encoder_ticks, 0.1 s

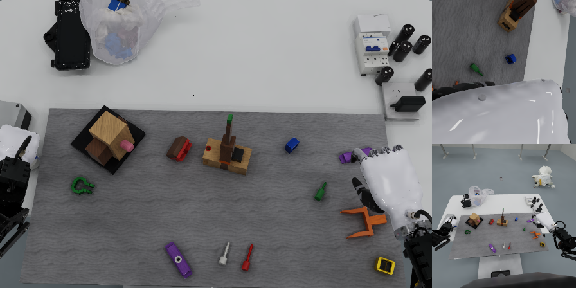R joints 59 -66 -17 115 -115 -33 -43, 404 -249 196, 39 50 -77, 82 18 54, 30, tips -56 113 185, -63 167 204, -63 120 151, -83 124 141, -103 129 132. L joints -58 28 32 -47 83 14 22, 472 447 26, 1 16 -99, 100 -5 0, 45, tips 36 107 188, 38 187 198, 43 127 147, 64 131 139, 85 135 132. Camera 150 3 977, 36 1 -93, 2 -100 0
2716,1293,1857,3358,742,1672,1554,30,-56,113,185,-63,167,204,-63,120,151,-83,124,141,-103,129,132,1389,2372,2410,1513,2998,2207,2302,45,36,107,188,38,187,198,43,127,147,64,131,139,85,135,132

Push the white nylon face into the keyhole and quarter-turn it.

2716,1293,1857,3358,742,1672,1554,33,-56,113,185,-63,166,204,-63,120,151,-83,124,141,-103,129,132,1397,2363,2408,1527,2995,2210,2299,51,36,107,188,38,186,198,43,127,147,64,131,139,85,135,132
